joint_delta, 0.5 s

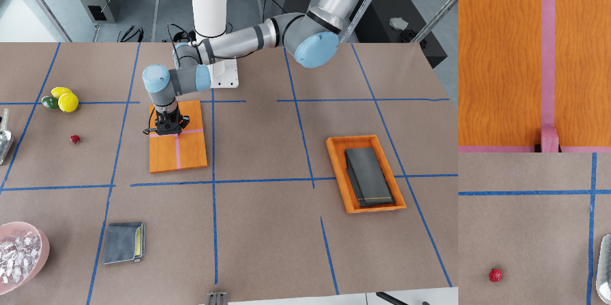R joints 83 -97 105 -92 141 9, 438 -711 219, -5 12 -99, -2 -99 -12, 88. L joints -21 -161 -56 -97 -104 -81, 382 -158 41, 0 0 -100, 9 -100 0, 15. Camera 848 4 825, -42 6 -91, 5 100 4

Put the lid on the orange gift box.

L461572308627474528485
